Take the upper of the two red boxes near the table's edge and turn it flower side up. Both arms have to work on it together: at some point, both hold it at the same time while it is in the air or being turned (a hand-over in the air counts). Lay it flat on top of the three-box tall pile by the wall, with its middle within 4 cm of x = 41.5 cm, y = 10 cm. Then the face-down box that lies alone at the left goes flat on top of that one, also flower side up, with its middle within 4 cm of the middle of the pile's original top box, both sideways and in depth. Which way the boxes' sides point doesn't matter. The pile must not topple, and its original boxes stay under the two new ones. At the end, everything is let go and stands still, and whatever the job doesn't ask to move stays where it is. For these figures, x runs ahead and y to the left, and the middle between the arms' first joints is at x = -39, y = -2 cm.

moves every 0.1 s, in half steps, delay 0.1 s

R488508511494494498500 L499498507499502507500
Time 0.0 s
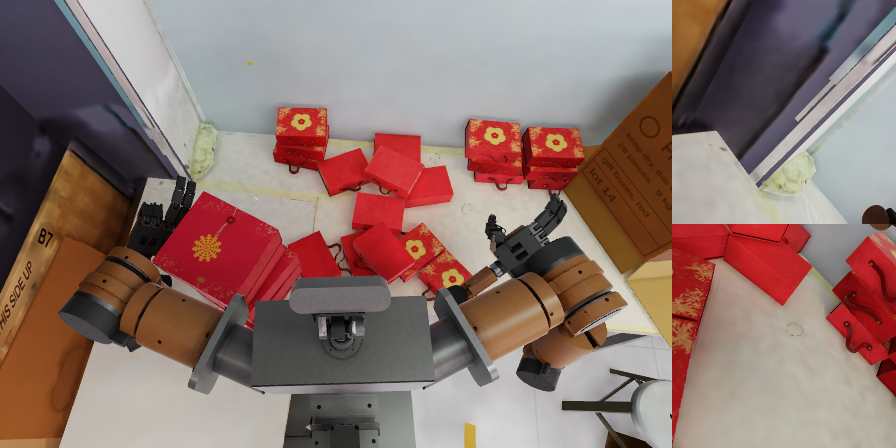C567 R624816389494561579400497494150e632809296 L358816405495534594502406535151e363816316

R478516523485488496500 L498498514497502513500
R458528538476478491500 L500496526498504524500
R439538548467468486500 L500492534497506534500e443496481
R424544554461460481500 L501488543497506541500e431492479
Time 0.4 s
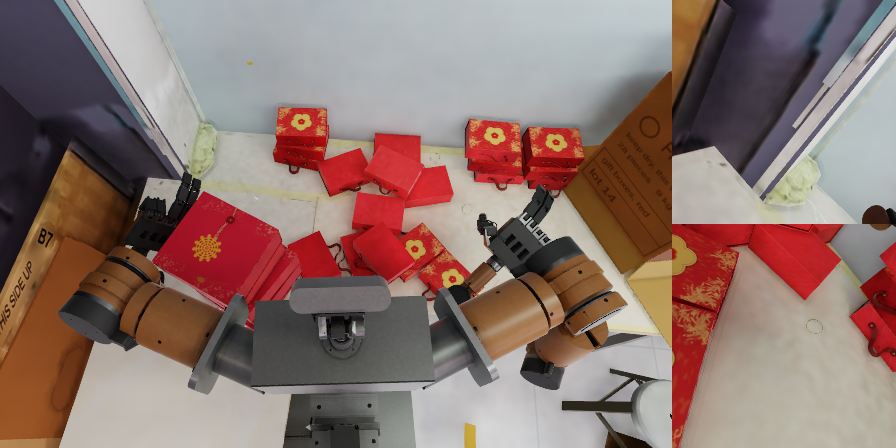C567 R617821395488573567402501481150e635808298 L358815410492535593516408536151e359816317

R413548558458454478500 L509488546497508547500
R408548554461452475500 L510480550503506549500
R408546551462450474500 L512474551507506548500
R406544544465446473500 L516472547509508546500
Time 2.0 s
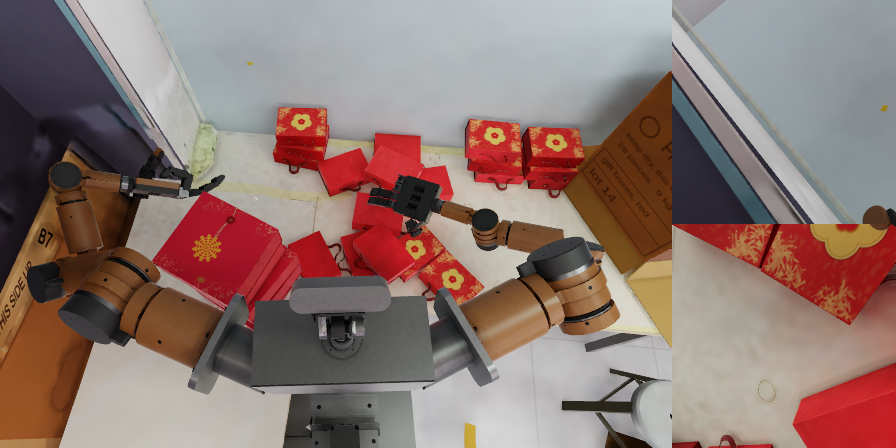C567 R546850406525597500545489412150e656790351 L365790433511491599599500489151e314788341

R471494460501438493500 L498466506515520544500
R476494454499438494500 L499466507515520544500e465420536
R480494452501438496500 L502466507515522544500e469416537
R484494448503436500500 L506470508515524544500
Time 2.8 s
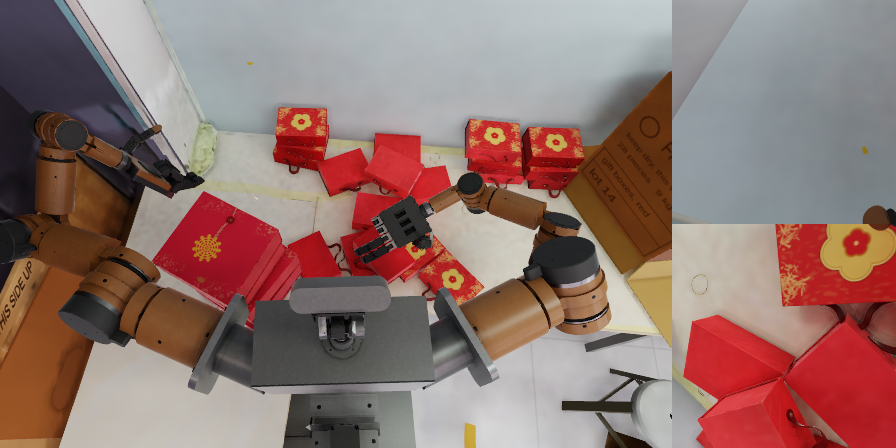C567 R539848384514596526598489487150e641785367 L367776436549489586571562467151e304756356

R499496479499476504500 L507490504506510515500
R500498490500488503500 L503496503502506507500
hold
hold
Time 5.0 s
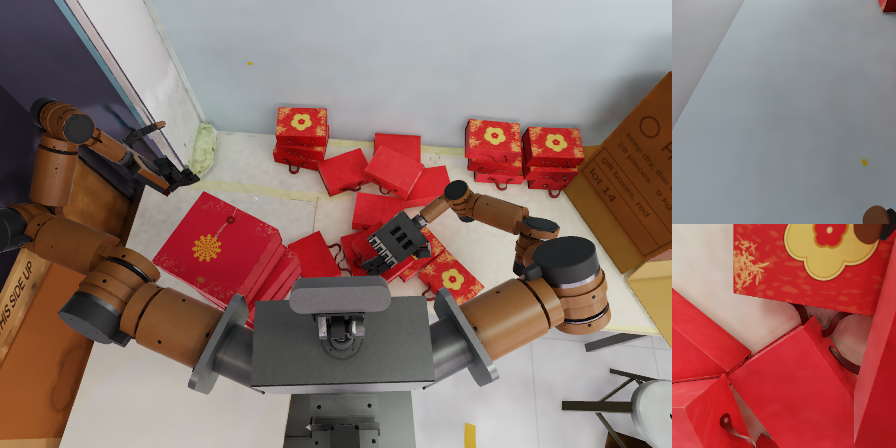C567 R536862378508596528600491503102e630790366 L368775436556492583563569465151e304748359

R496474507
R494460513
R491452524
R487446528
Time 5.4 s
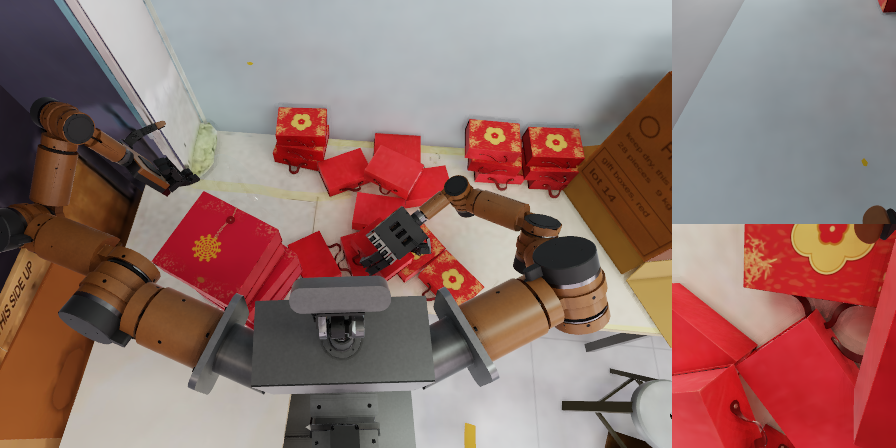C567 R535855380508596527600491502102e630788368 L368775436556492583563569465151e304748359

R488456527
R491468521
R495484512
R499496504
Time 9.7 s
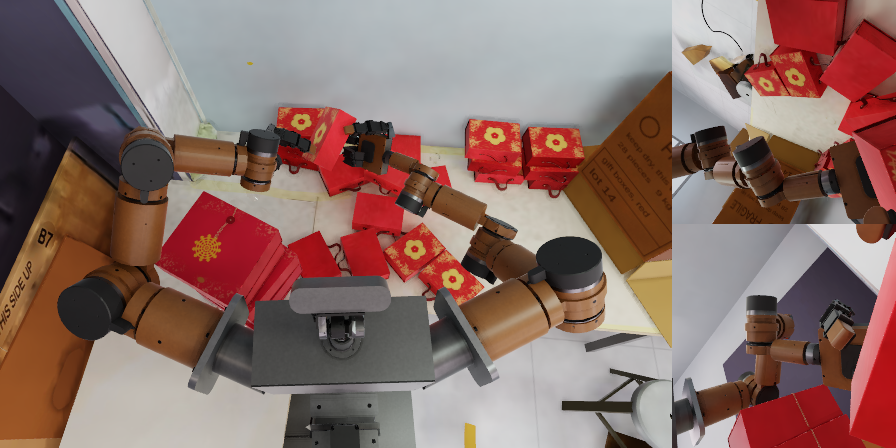C567 R489798456423439481563423491102e600790366 L462797439592538495464589528151e385706382

L528518497
L535526493e540514492
L533526491e540514492
L531522494
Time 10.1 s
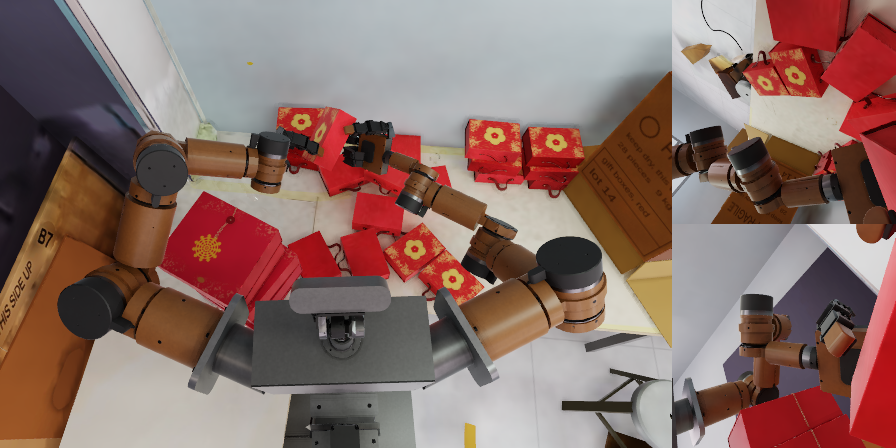C567 R489798456423439481563423491102e600790366 L468801438592538495464589528151e392709381

L524518496
L517514496
L508510499497500500477
L502506501497500500477
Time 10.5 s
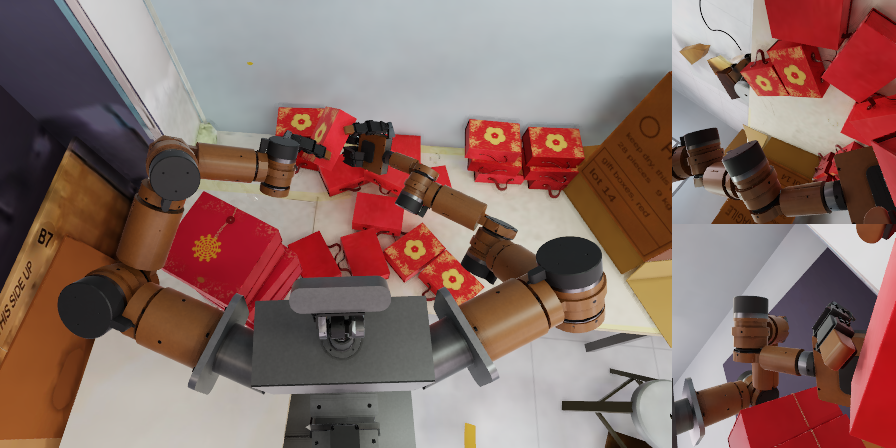C567 R489798456423439481563423491102e600790366 L473804437592539495464589528140e396713380

L497504503500500500482
L496506505500500500482
L495510509500500500485
L493512512500500500491
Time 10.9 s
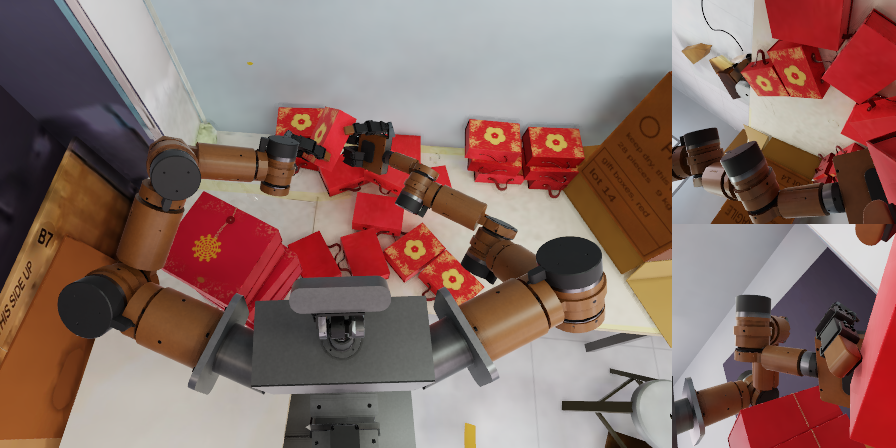C567 R489798456423439481563423490103e600790366 L473806438592538495464589527108e396714381

L495508506
L497504500
hold
hold
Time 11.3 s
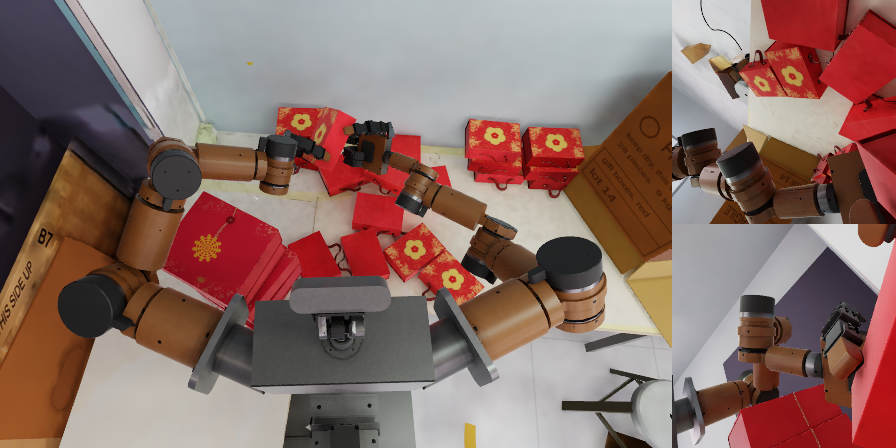C567 R489798456423439481563423490103e600790366 L472807439592538495465589527101e395715381

hold
R504494495499500502511
R506490489499500502511
R506492492500500500524
R504494495500500500519
R503496497500500500525
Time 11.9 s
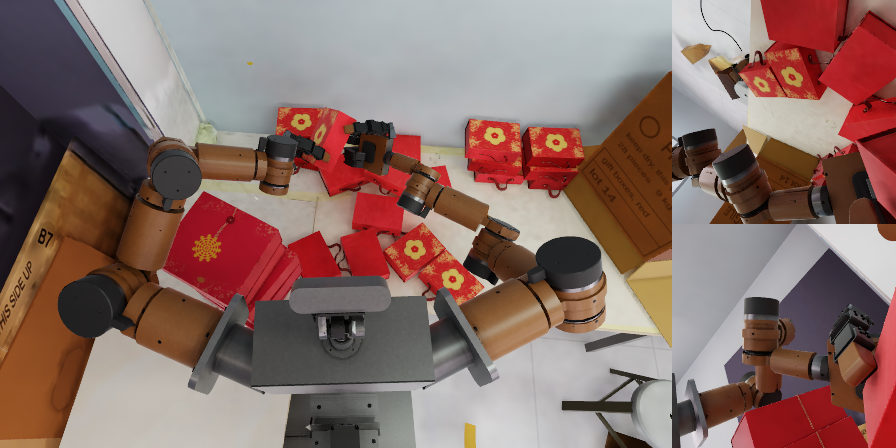C567 R490796455423439481564423491129e602791366 L472807439592538495464589527101e395715381

R503496497500500500518
R517508496500500500506
R531520494
R546532494 L492504516505506507500
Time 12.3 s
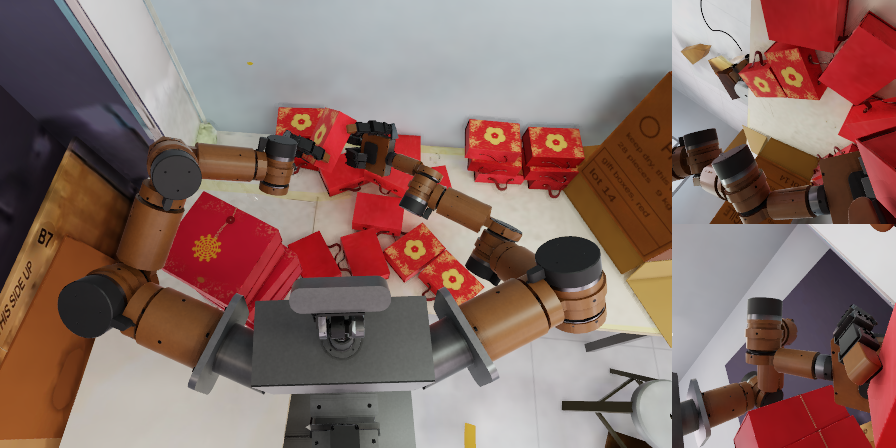C567 R493797454423438481564423491150e605792365 L472807439592539495464589527101e395715381

R555538494 L482510532508510512500
R551534485 L463520557515518523500
R545526477 L449528577522528534500
R533518473 L436532593525534542500e474532515
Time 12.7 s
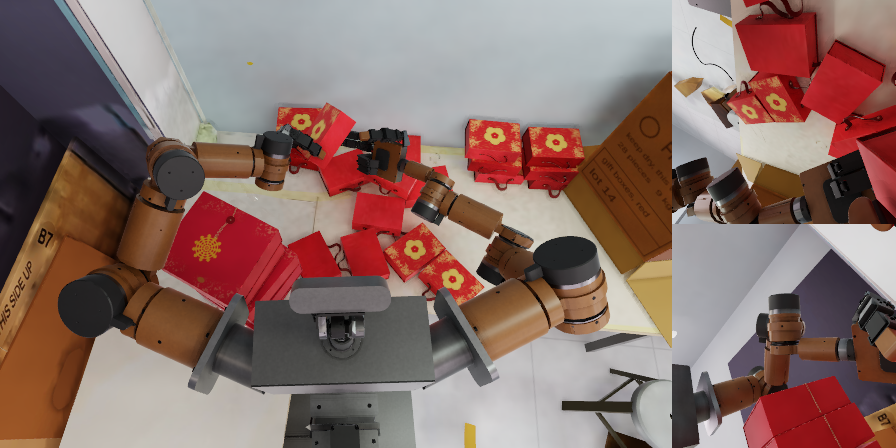C567 R503804451423438481564423491150e613796361 L466810448584552488456580540101e394717382

R523512469 L426534602528538547500e473538517
R513506475 L420534600529536550500
R508502481 L417532597529536553500
R503500490 L424526585526534550500
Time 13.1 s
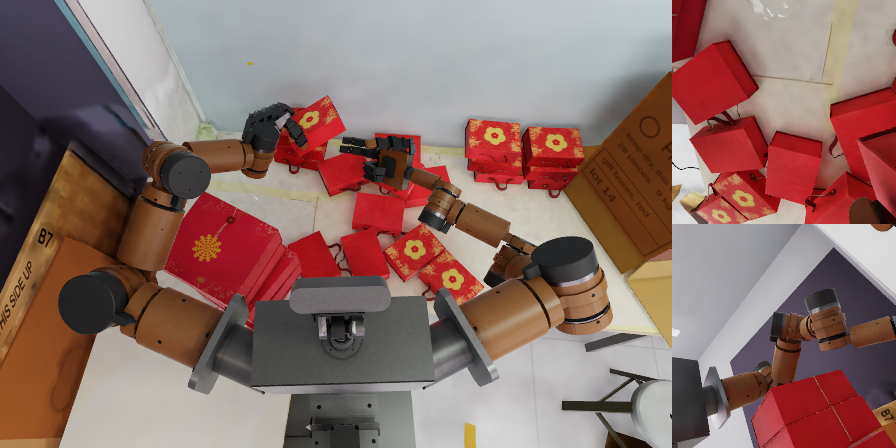C567 R507806445423439481564423491150e619800357 L450817470554582482447550569102e390723384

L430522572521530546500
L451514550514520533500
L466508532509512520500
L484504516504508511500e488512505
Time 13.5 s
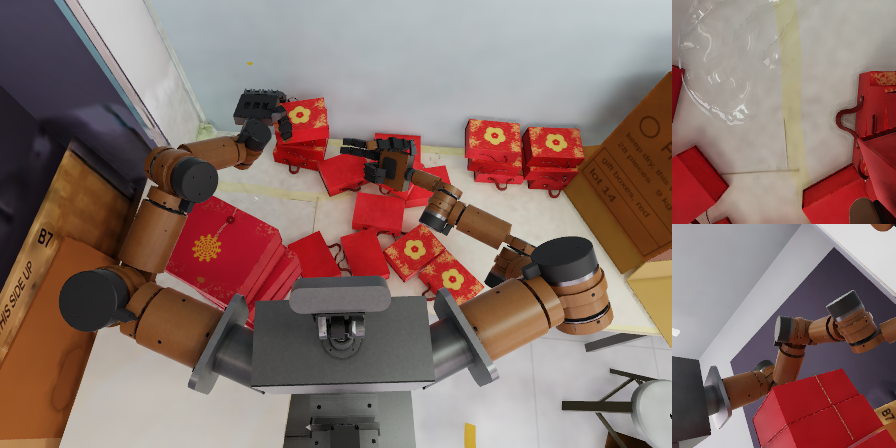C567 R507806445423439481564423491150e619800356 L438821483524596487451524584102e389729385

L496502505e489506504
hold
hold
hold
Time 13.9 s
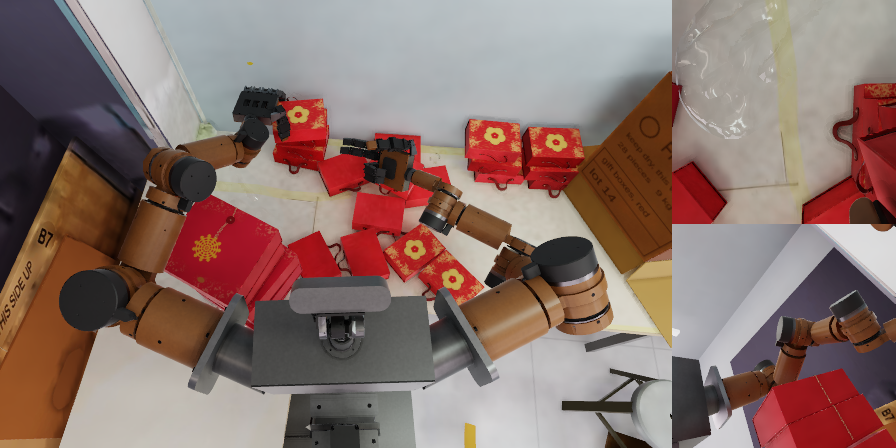C567 R507806445423439481564423491150e619800356 L436821485521597487453521585102e387731386

L502506504501498498500
L501514508
L501524508502498501500
L501528508
L502526504
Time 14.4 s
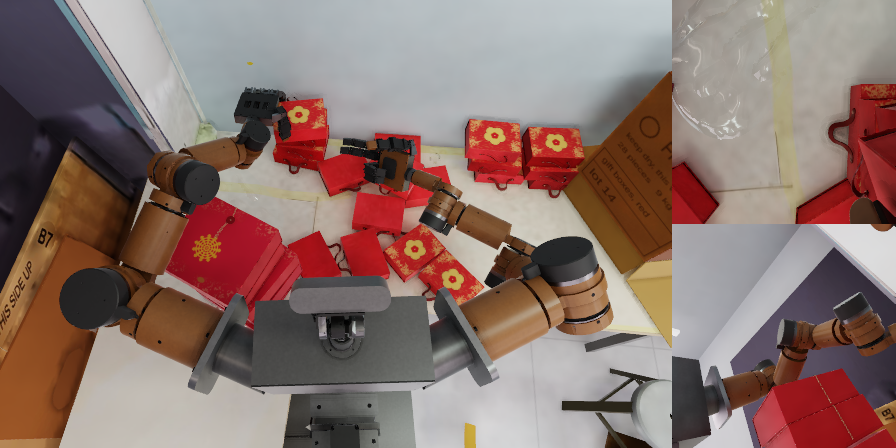C567 R507806445423439481564423491150e619800356 L437825487521597489451520585102e388735386

L500520503500498500500
L500514500
L500512500
L500506500
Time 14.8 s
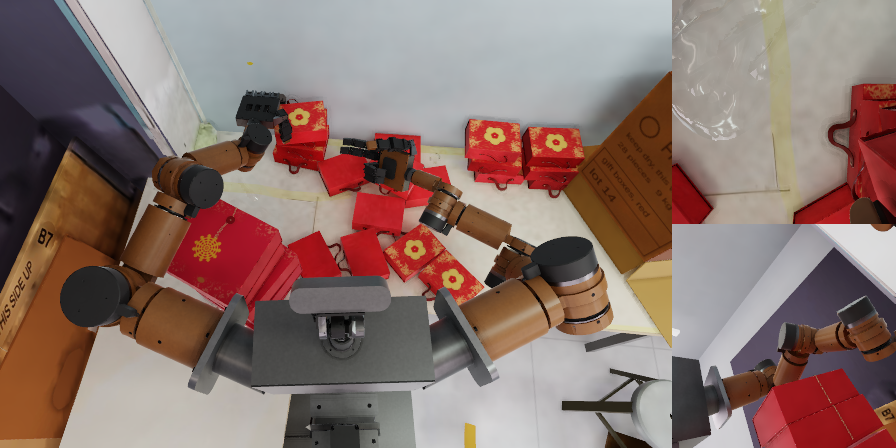C567 R507806445423439481564423491150e619800356 L437829487521597489450520584102e389740385

hold
hold
hold
R492510491506496492500 L501500493500500500512
R484522482512492486500 L502500486500500500512
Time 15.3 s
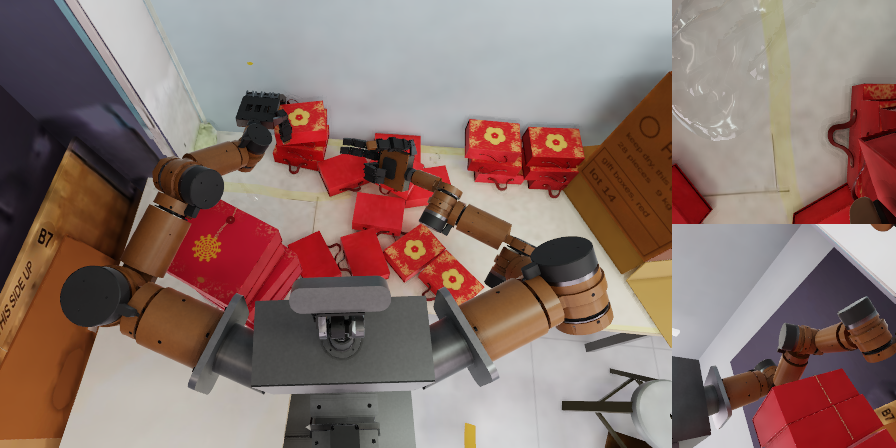C567 R507806444423440480563423491150e619800356 L436829487521597489450520584106e389740385

R473540464519484474500 L503498487500500500515
R463554448527478465500 L502500491500500500512
R456566437533472457500 L501500493500500500515
R451574428537468453500 L499500494500500500510
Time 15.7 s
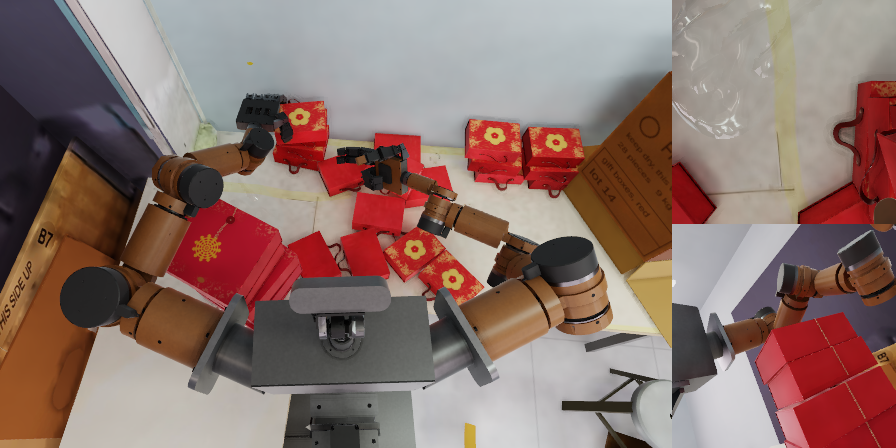C567 R500816435416463460546413484150e618798358 L437829484521597489450520584128e389738385

R453572425538466454500 L501484498
R455572423539464457500 L500468500
R460572423540462458500 L501450498e482456506
R461570421540460458500 L501440496e481446505
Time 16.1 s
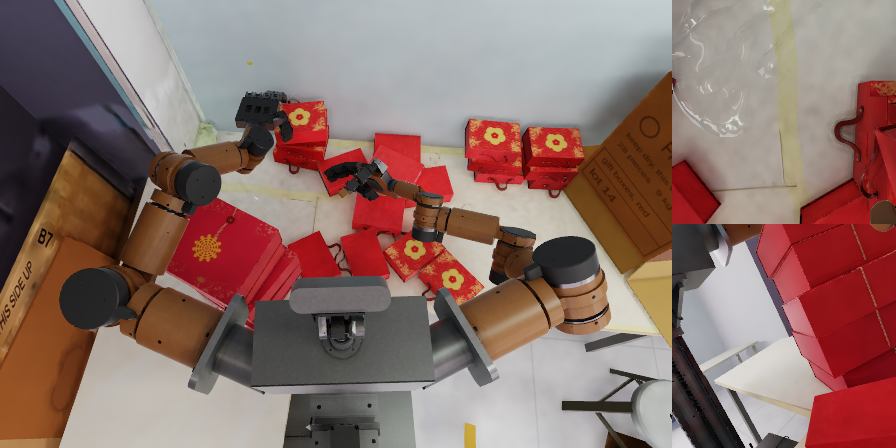C567 R490832418426508434521409465150e614795362 L437825483521597489450520584135e389733385

R464568418540458461500 L503428474501500498507
R465566417542456462500 L506422453501500498507
R469566415541456464500 L508436444500500500512
R472562415541454466500 L509452440500500500509
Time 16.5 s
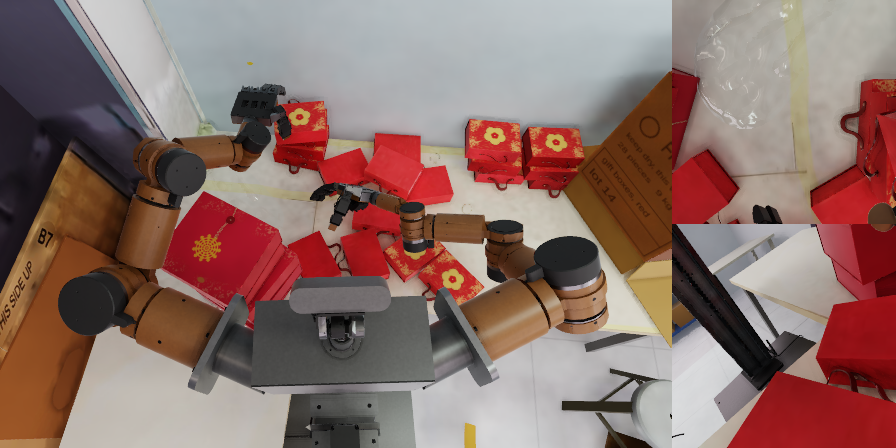C567 R483848400459550424509419442150e605791365 L437811476521597489450520584145e386718384

R479554422538456469500 L507470454
R482546431533460473500 L504482470
R488532449523472482500 L503492484
R491520467516482490500 L503496497
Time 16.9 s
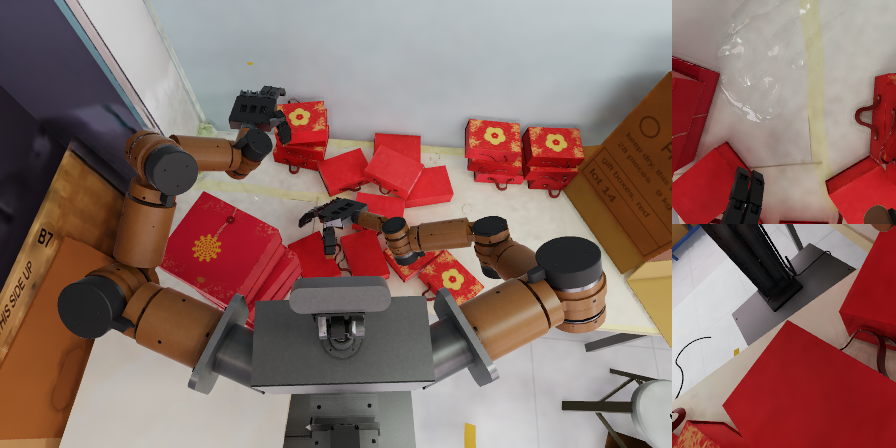C567 R479859384495574433514434426150e596789365 L439805467521597489450520584150e387709382

R497510485508492494500
R500502497
hold
hold
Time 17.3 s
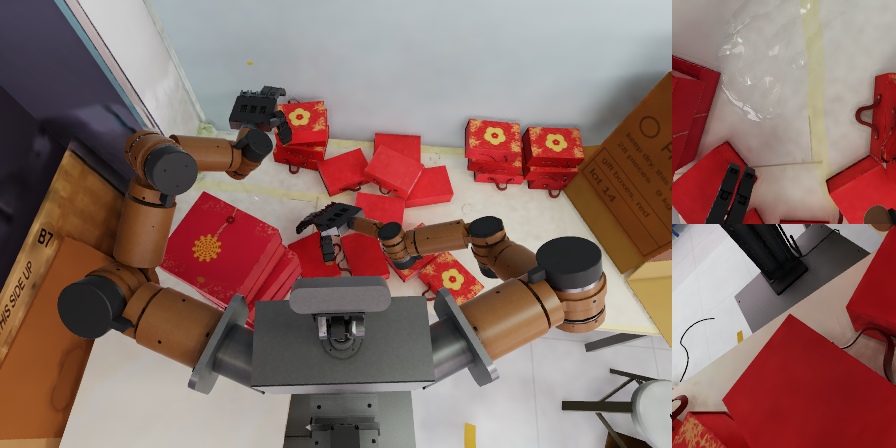C567 R478861381501578437516438423150e593788364 L439805467521597489450520584150e387709382

hold
R498514499
R498526499
R498536499
R500542500
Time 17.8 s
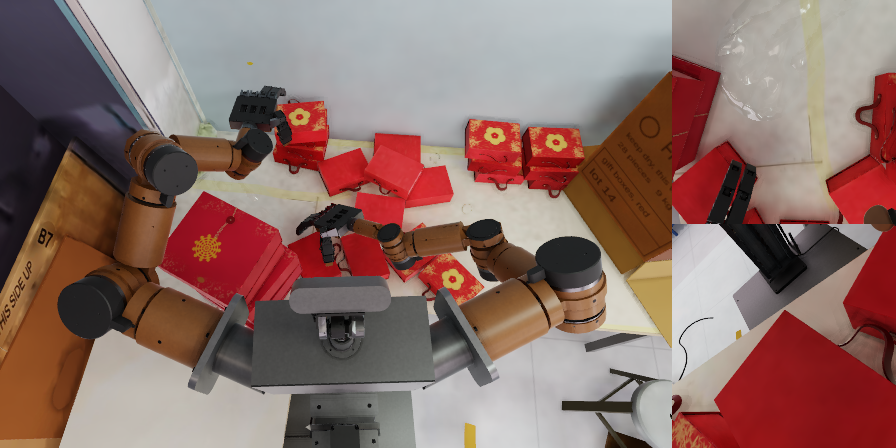C567 R478865381501578437516438423150e592790362 L439805467521597489450520584150e387709382

R501538498
R501530498
R506516492
R513508485
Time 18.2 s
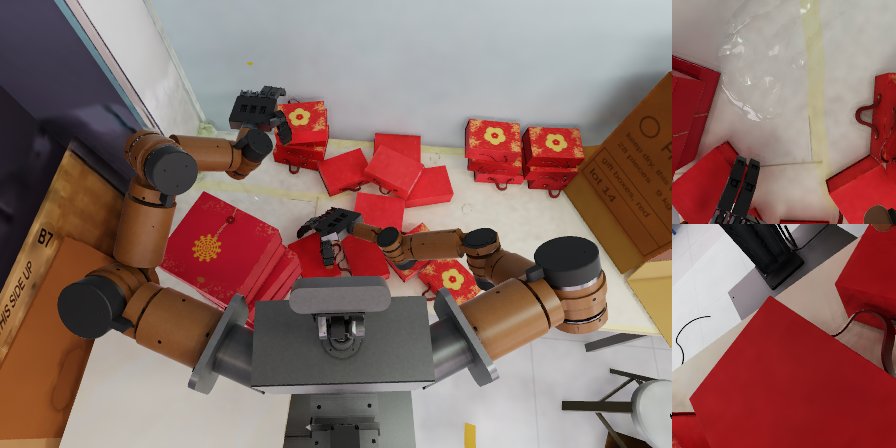C567 R478872380501578437516438423150e591793357 L439805467521597489450520584150e387709382

R524504471
R535502461e545506514
R544500451e555510512
R550502446
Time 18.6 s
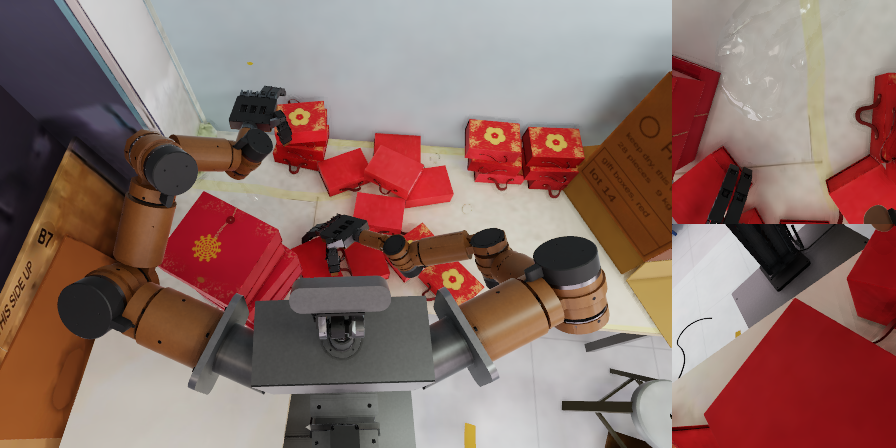C567 R484872373501578437516438423150e598795358 L439805467521597489450520584150e387709382

R550502440
R551502438
R545502446
R540502455
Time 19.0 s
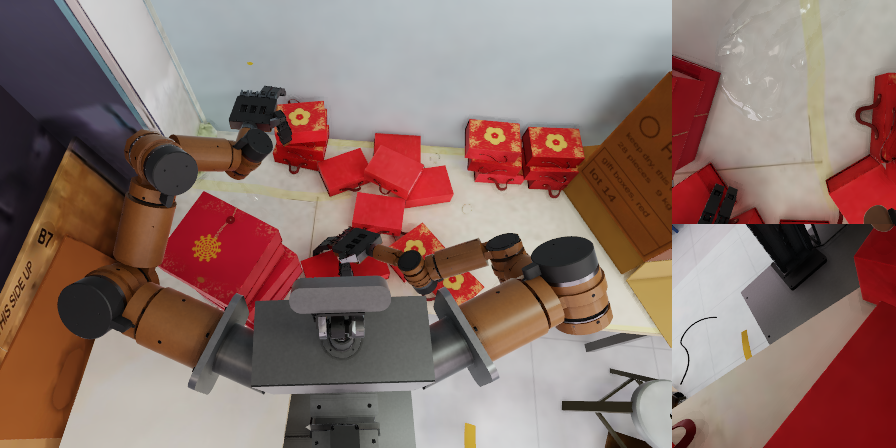C567 R494872361501578437516438423150e609799356 L439805467521597489450520584150e387709382

R528500469
R519500480
R508500491
hold
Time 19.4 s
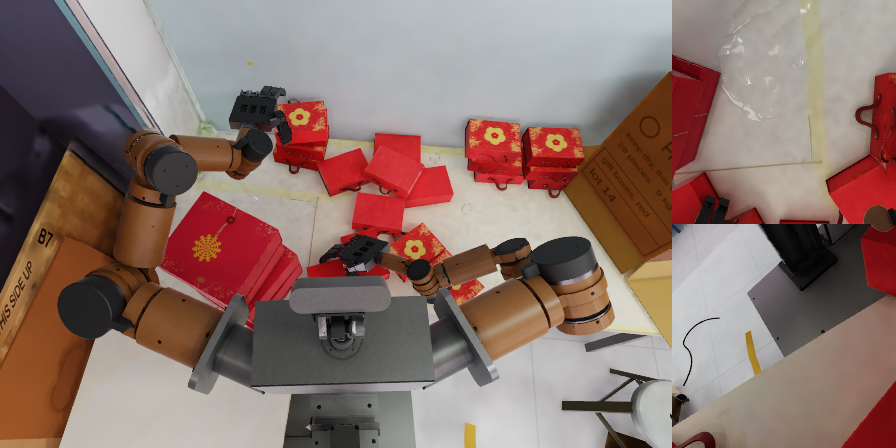C567 R499872355501578437516438423150e615800354 L439805467521597489450520584150e387709382

hold
hold
R497482503500502503500
R495464509
R488452508503484503500
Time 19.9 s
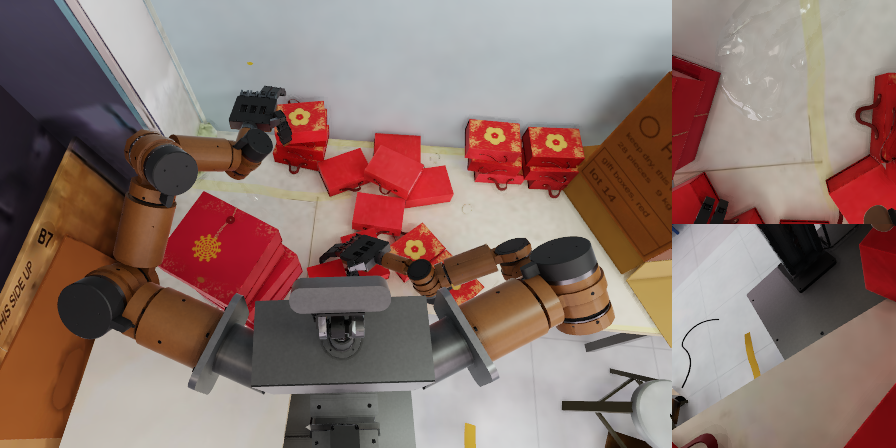C567 R499870355500578437516438423150e615800355 L439805467521597489450520584150e387709382

R483444504507464504500
R487464497516446503500
R489486491523434504500
R495502488527432505494
